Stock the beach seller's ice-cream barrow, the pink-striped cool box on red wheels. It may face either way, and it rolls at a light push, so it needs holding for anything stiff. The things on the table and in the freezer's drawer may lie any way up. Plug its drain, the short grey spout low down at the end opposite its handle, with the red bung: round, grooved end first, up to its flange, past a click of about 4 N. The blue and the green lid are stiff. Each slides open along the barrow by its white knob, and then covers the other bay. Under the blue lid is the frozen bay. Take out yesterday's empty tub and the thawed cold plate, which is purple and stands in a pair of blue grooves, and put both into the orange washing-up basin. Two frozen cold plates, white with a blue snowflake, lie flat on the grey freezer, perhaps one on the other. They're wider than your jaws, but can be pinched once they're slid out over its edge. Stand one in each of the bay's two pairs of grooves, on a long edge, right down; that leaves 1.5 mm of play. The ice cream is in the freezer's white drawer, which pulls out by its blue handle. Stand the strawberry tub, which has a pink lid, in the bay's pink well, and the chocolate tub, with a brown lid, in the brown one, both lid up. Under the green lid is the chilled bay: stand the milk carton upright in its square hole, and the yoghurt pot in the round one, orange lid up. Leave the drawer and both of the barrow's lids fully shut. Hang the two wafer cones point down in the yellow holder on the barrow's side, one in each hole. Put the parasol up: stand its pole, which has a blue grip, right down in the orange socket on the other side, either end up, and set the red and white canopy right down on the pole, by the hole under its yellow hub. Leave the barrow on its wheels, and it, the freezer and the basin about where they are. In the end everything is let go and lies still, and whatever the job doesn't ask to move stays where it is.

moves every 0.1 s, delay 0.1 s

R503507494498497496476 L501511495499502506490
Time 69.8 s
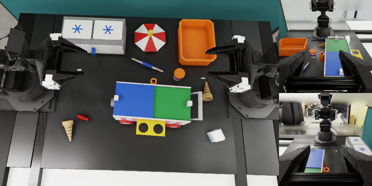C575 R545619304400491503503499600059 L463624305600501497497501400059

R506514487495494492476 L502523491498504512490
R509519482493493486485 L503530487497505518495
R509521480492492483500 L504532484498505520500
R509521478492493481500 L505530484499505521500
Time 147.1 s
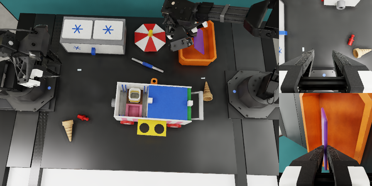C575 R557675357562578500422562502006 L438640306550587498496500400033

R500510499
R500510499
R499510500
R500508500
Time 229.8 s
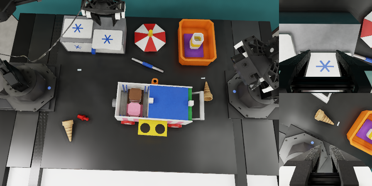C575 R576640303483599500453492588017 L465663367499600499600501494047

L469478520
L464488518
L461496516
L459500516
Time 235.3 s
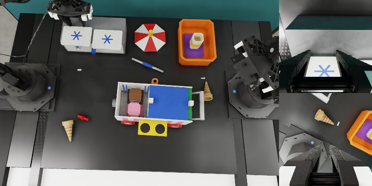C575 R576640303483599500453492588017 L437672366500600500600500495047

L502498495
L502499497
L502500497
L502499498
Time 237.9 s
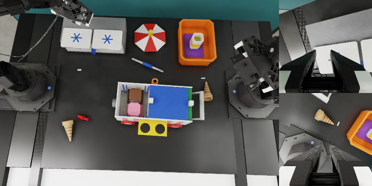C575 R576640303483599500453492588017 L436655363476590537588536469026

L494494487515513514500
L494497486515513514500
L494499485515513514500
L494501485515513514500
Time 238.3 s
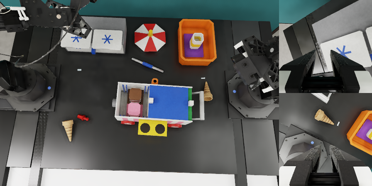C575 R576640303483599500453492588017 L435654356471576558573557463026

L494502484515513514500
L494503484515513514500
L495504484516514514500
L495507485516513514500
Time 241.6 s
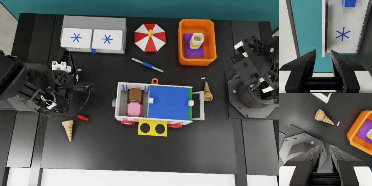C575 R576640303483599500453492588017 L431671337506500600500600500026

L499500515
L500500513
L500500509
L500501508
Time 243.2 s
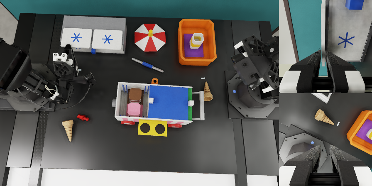C575 R576640303483599500453492588017 L431671345505500600499600500006

L500500500500500500495
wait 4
L500490500499499500495
L500480500
L501478498495495495495
L502482497492491491495
L508484493489489488495
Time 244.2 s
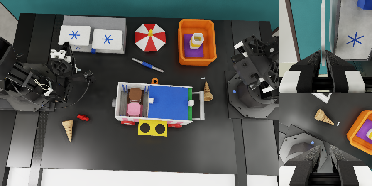C575 R576640303483599500453492588017 L430665344500506600502600494006

L515483489487488487495
L521481484486487486495
L525480481486487485495
L528479478487487486495
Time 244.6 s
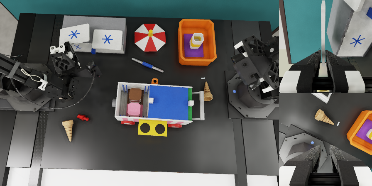C575 R576640303483599500453492588017 L436659339485525596520596479006

L531479476487488486495
L524484482491492490495
L525484482491492490495
L529483479490491489495
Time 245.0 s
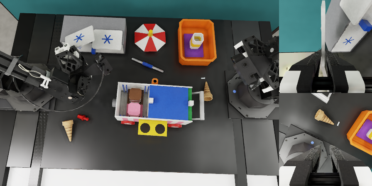C575 R576640303483599500453492588017 L442655333478537590532590471006

L528484480492492490495
L530484479492493491495
L532484477491492490495
L531485478491492490495
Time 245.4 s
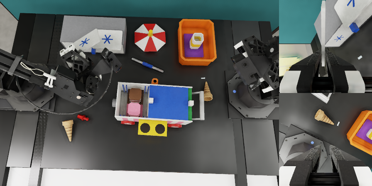C575 R576640303483599500453492588017 L452650325473551582547581465006

L532485477491492490495
L534484476491492490495
L534484477491492490495
L534484476491491490495
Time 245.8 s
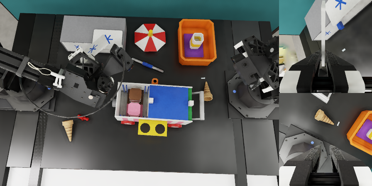C575 R576640303483599500453492588017 L460646318470561574556574462006

L535484475491491489495
L534484476492491489495
L534485475491491489495
L535485475491491488495
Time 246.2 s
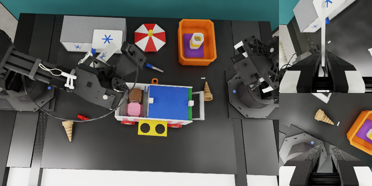C575 R576640303483599500453492588017 L470642309469571563567564462006

L533485477491492489495
L533485477491491489495
L535485475490490488495
L531486479491491489495
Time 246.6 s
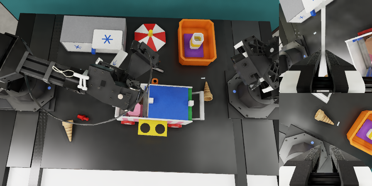C575 R576640303483599500453492588017 L481639300470580551577552463006

L531487478490491488495
L533487476489490487495
L526488481491492489495
L526488481490491488495
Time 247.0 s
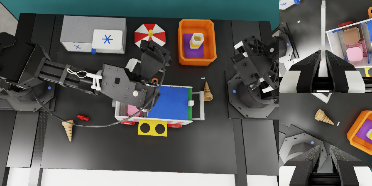C575 R576640303483599500453492588017 L490637292474589538586540467006

L529488479489489487495
L531490478487487485495
L529491478486487485495
L525493481486488484495
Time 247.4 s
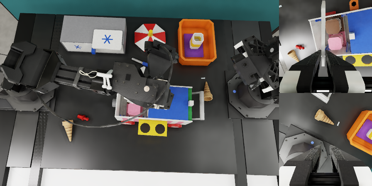C575 R576640303483599500453492588017 L499636285481596522594524477006

L522495484486488484495
L517496489487489485495
L510494493488490486495
L506492497490492488495
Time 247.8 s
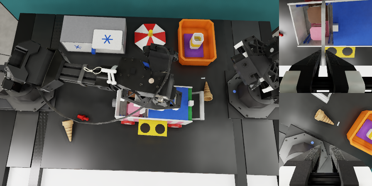C575 R576640303483599500453492588017 L505641280491599506599510488006

L503492498493495489495
L502495499496497492495
L501495499498499493495
L501495499499500495495
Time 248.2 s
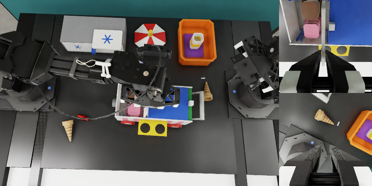C575 R576640303483599500453492588017 L505644280495600501600505493006

L501493500499500495495
L502492499499500495495
L502493499499500495495
L502493499499500495495
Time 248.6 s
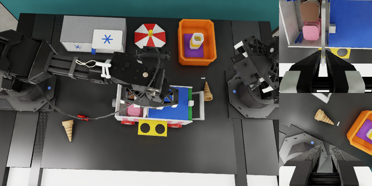C575 R576640303483599500453492588017 L505647280495600501600505493006

L502489499499500495495
L502486499499500495495
L502485499499500495495
L501485499499500495495
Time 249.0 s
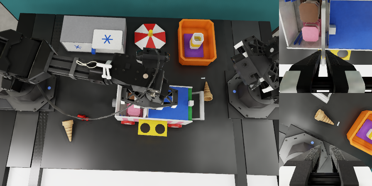C575 R576640303483599500453492588017 L505648280496600500600504493006

L502486499499500495495
L501487498499500496495
L501491499
L501495499
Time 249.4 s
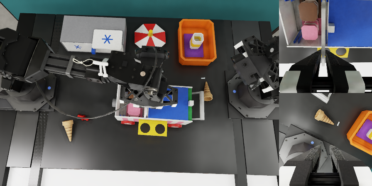C575 R576640303483599500453492588017 L505645280499600500600501493006

L501497500
L501498500
hold
hold
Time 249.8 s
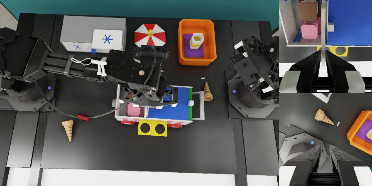C575 R576640303483599500453492588017 L505645280500600499600500493006

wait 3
L500503500
L500506500
L499507500
L499510500
L499510500
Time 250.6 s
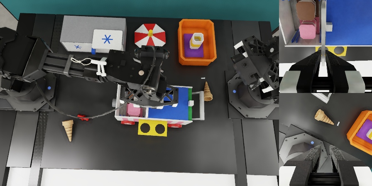C575 R576640303483599500453492588017 L506645280501600499600499493006

L499509500
L498508500
L498508500
L497508500
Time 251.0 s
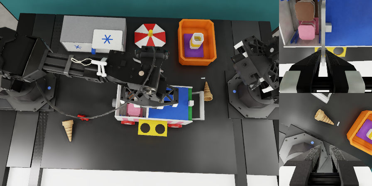C575 R576640303483599500453492588017 L507646280502600499600498493006

L497507500
L498507499
L499504500
L499503500
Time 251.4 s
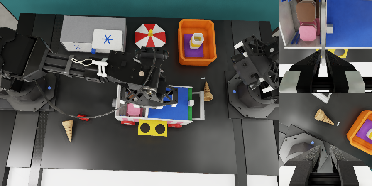C575 R576640303483599500453492588017 L506647280501600499600499493006

L500502500
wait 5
L500503500
L500505500499500501495
L500510500
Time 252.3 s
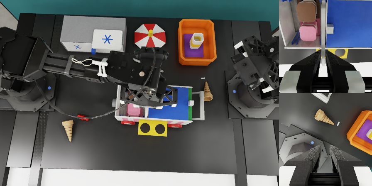C575 R576640303483599500453492588017 L506647280500600499600500494006

L499512499
L500521499
L500525499
L500520499
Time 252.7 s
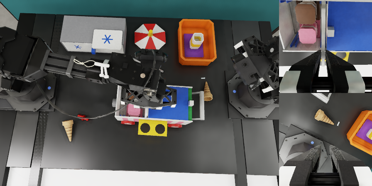C575 R576640303483599500453492588017 L506653281500600499600500494006

L499517499
L499517498
L499517498
L499514499
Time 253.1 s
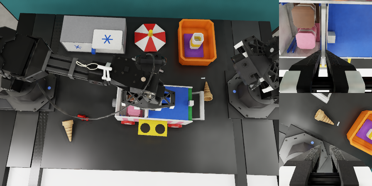C575 R576640303483599500453492588017 L506658281500600499600500494006

L500510499
L499509499
L499510499
L499512498
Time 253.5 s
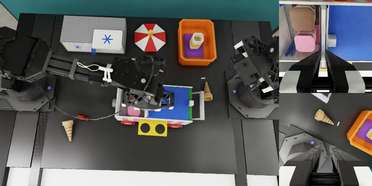C575 R576640303483599500453492588017 L506660281500600499600500494006

L499512498
L499511498
L499508498
L499505498
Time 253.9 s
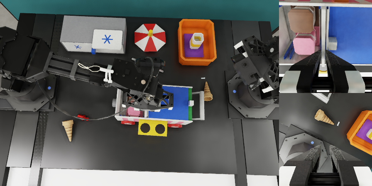C575 R576640303483599500453492588017 L506663281500600499600500494006

L499504498
L499504498
L499504498
L499502498
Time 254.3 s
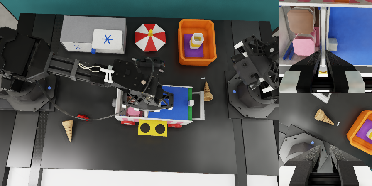C575 R576640303483599500453492588017 L506663281500600499600500494006

L500502498
hold
hold
hold
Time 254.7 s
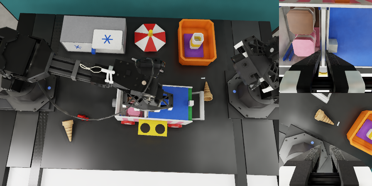C575 R576640303483599500453492588017 L506664281499600499600501494006

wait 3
L500499498
L500499498
L500499499
L500499499499500500514
L500499499499500500507
hold
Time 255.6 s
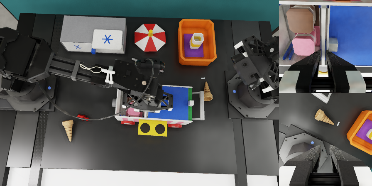C575 R576640303483599500453492588017 L505664278499600497600501493013

L502499506
L502499508
L502499507
L502499506
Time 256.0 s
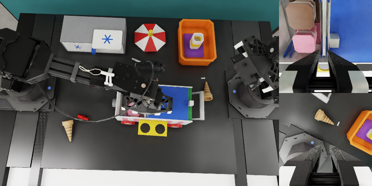C575 R576640303483599500453492588017 L505664279499600498600501493012

L501499504
L501499503
hold
hold
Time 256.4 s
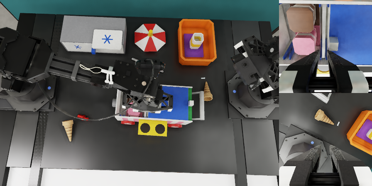C575 R576640303483599500453492588017 L505664280499600498600501493012

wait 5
L501498499
L503496499500500498500
L502483500
L500472501
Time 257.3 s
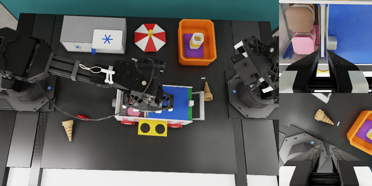C575 R576640303483599500453492588017 L506661280500600498600500493012

L498466501503503502500
L498466502506506503500
L494469503511511505500
L492476503514513507500
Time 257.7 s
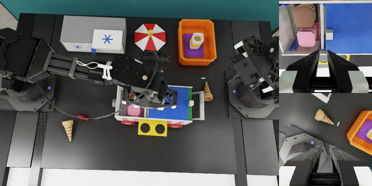C575 R576640303483599500453492588017 L506650282498600504599503488012

L488480503516515509500
L486482505517515510500
L484484508517515509500
L483484510517514508500
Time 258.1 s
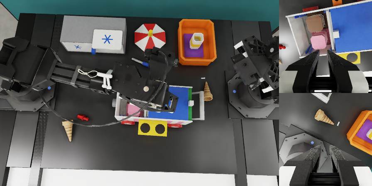C575 R576640303483599500453492588017 L502643284490597524594517471012

L482486512517514508500
L480486513517514507500
L477487516517514507500
L474486517516515507500
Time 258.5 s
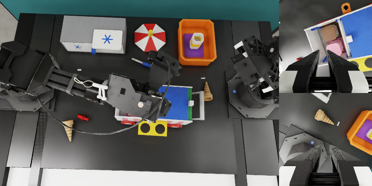C575 R576640303483599500453492588017 L495639290487588546584535458012

L472489518517515507500
L472491519517515507500
L472495519517515507500
L472497521517515507500
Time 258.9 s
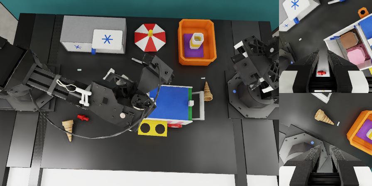C575 R576640303483599500453492588017 L488637295488578562573549452012

L471500521517515507500
L471501522517515507500
L472504523517515507500
L472507522517516507500
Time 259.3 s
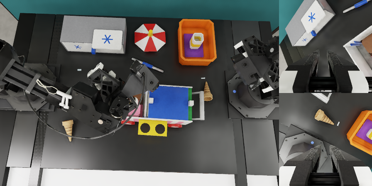C575 R576640303483599500453492588017 L478637303495564576559564450012

L473509523517516507500
L473512523517516507500
L475514523518516507500
L476516522518516508500
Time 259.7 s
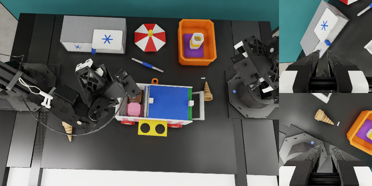C575 R576640303483599500453492588017 L470641311505549587544577454012

L478519521518516508513
L479521521518516508513
L480523521518516508508
L482524521517516507500
